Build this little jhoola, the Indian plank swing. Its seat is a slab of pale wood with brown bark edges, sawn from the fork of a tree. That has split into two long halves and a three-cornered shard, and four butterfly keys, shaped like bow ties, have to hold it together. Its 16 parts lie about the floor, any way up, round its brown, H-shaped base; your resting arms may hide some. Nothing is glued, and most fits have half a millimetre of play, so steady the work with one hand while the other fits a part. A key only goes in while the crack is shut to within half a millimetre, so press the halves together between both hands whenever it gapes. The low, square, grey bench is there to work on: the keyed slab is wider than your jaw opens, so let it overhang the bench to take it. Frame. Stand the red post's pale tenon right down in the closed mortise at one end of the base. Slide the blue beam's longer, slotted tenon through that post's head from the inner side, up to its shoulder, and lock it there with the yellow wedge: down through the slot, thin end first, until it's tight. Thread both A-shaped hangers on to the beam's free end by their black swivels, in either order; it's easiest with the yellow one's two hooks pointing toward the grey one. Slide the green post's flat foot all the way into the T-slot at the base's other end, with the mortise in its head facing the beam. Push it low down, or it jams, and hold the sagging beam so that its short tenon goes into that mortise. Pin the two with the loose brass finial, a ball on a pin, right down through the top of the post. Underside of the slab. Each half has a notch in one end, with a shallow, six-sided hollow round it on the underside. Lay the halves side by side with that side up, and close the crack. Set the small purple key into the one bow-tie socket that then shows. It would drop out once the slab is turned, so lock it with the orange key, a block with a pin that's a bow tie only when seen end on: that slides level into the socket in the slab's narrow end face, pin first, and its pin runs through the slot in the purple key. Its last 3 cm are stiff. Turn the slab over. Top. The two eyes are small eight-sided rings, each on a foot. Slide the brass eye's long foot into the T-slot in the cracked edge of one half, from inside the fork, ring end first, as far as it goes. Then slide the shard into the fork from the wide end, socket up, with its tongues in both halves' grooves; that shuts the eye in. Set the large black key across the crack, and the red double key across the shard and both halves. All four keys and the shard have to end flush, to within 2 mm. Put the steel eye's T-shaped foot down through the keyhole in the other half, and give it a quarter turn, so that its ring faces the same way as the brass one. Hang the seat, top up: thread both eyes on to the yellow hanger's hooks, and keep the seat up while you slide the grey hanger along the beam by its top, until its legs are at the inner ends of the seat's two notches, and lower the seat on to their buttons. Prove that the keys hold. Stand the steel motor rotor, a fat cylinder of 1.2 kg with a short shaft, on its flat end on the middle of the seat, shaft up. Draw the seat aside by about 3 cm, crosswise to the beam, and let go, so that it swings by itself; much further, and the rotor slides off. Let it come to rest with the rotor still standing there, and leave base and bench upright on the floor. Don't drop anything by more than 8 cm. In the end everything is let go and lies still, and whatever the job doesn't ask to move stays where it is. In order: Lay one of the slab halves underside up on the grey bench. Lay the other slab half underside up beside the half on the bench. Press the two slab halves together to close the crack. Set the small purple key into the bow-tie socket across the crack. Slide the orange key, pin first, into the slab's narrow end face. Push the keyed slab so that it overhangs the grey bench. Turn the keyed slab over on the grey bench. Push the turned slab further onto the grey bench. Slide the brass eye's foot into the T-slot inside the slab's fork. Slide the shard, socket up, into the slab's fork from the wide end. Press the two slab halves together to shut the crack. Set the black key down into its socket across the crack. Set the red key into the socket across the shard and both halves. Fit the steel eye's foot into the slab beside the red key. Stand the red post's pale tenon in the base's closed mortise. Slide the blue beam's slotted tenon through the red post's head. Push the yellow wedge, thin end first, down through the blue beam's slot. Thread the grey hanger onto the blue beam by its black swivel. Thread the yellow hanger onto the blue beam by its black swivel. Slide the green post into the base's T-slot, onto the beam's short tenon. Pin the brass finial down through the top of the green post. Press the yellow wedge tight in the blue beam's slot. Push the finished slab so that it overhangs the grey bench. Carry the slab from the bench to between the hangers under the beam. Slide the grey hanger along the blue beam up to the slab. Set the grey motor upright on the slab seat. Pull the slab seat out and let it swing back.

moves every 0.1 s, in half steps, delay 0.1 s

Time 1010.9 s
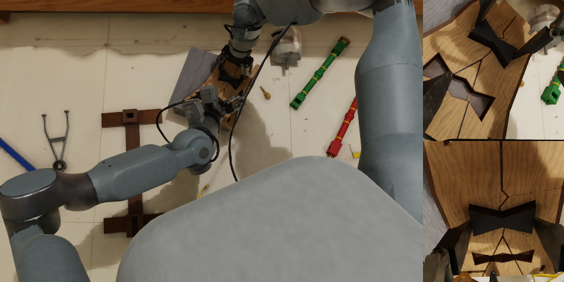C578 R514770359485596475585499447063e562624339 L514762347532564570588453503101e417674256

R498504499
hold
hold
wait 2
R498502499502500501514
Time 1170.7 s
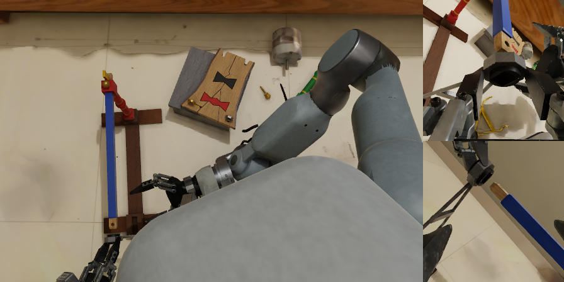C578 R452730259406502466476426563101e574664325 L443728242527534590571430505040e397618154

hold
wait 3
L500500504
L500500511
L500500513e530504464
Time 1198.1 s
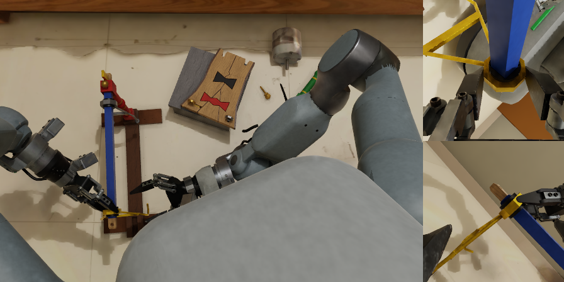C578 R452730259406502466476426563101e574664325 L442728257562558447570429505040e408598274

L497500514
L497500514
L499500508
hold
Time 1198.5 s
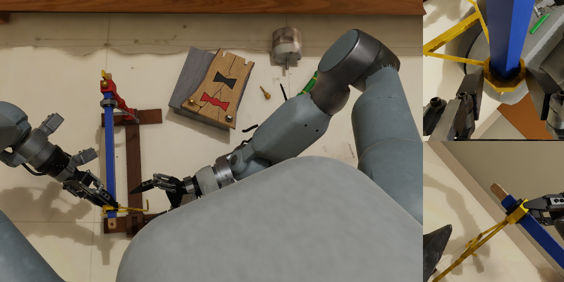C578 R452730259406502466476426563101e574664325 L441728260562558447570429505040e408599274

hold
hold
L500500500500500500514
L500500500500500500512
L500500500500500500510
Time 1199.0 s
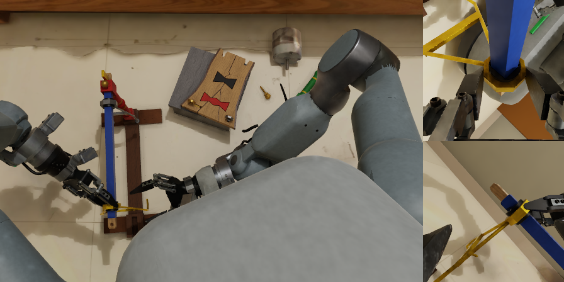C578 R452730259406502466476426563101e574664325 L441728260562558447570429505044e409599275

hold
hold
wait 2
L485488512
L472474524
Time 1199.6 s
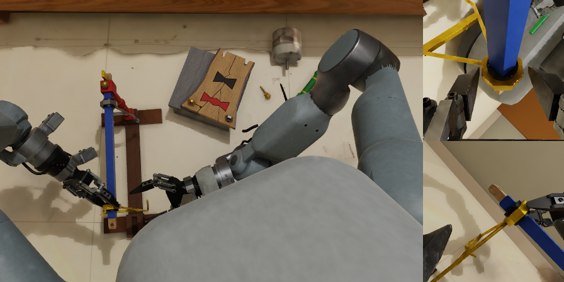C578 R452730259406502466476426563101e574664325 L441727260562557447570429505050e409598275

L461470535
L461470535
L475482521
L488494508e493494491
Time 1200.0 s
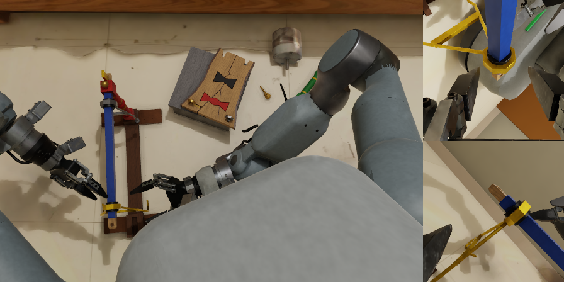C578 R452730259406502466476426563101e574664325 L435722265562557447570429505050e409597274

Le490498492
hold
hold
hold
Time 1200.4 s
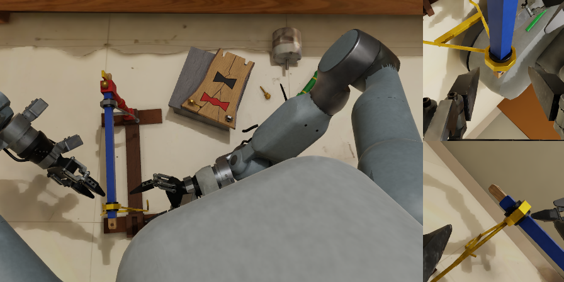C578 R452730259406502466476426563101e575663325 L434721266562558447570429504050e408596273

hold
R525502518502504490496 L483494506503504497500
R548506537501508479500 L465486513504508495500
R561506548501508475500 L454486519504510495500
R537498527501504485500 L469492514501508496500
R536498528501504485495e551466502 L480510497504512495500
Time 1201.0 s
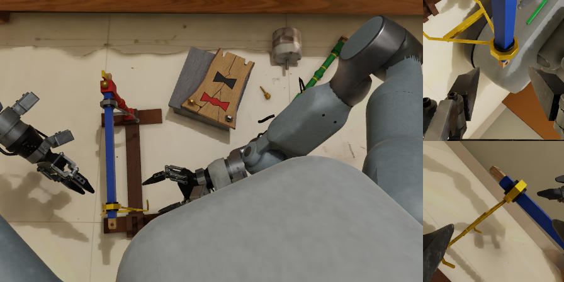C578 R461732266406515470469429563098e583656327 L428718268561557445568426499050e408598273

R549504535499506478495e565458497 L484524481506518489500e483532494
R558504551502510477500 L485528477505520487500e479540492
R534496530500506487500 L493518489503512491500
R537498527501504485495 L493518491503512491500
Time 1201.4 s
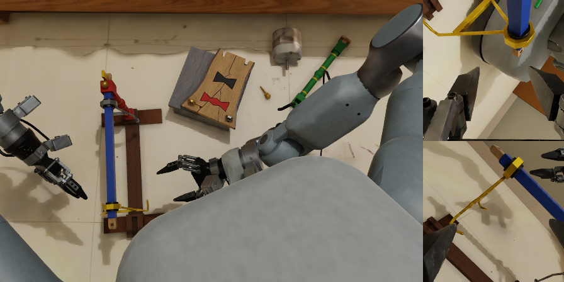C578 R470733273407527475463433564093e594648327 L425722265558555439562422489050e406603273

R549504535501506479495 L487524484507518488500
R558504550500508477500 L485530477505522487500
R536500528501506485500 L491518484503514493500
R536500530501506485495e546470481 L488518485502514490500e507518509
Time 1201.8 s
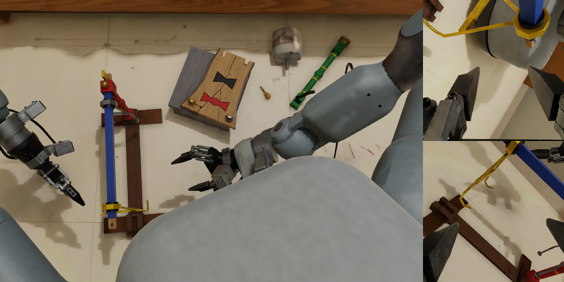C578 R479734280411540478456438566089e603639325 L422726262554554435554419478050e407608275

R549504535499506480500e557464472 L484522481505518487500
R557502553502510477500 L484528475503520486500
R532496533503506486500 L487518482501512492500
R534498530501504485495 L487518484501512492500
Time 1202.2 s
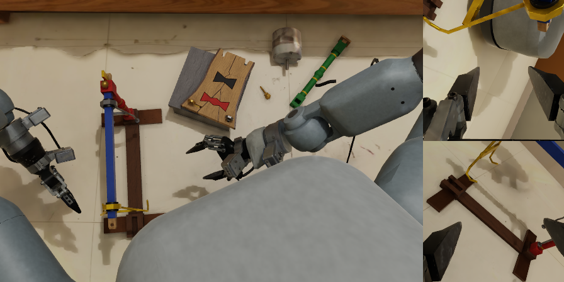C578 R489736287416552483451444567084e612632321 L420731258550552431545416469050e410612278

R549504535501506479500 L483522483502518488500
R558504550502510477500 L483528477503522486500
R536498530500506487500 L489518483501514492500e498522499
R535500532501506485500e535484470 L487518482501514492500e488520491
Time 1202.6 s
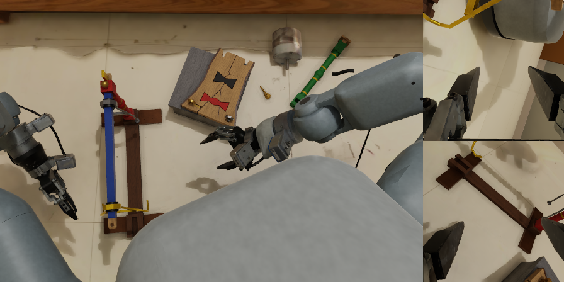C578 R498737294423563486447451569080e619625316 L417735254545551427534414461050e412617280

R548504537501506479500e539482463 L487524482505518487500
R554502550502508477500 L487528478506520485500
R532498533500506487500 L490520486503512493500e477516481
R534498534502506488492 L490518486505512493500e474514478
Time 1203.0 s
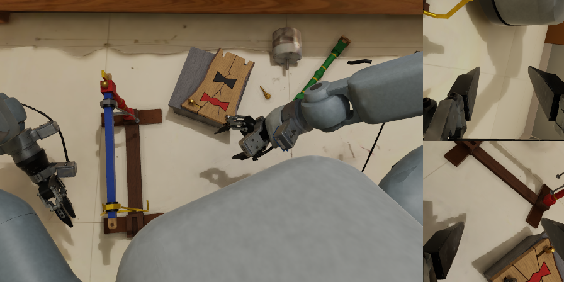C578 R508738301432573489444458571080e626622311 L413739250539550423523413456050e411621279

R550504538501506479492 L492524486507516486500
R557504549503508475494 L491528479506520485500
R531498531501506485500 L493520485503512493500
R532502533503506486500e515500482 L492518486505514491500
